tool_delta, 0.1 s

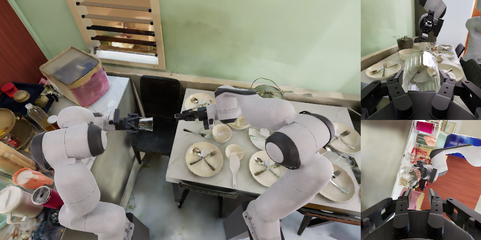R -22 897 643, -98 18 -2, -17 -94 -29, 34. L -225 967 647, 98 17 9, 9 0 -100, 65. Camera 1152, -1 82 57, 100 1 0

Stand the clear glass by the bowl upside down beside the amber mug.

R498502470500501500499 L489495469499485500460
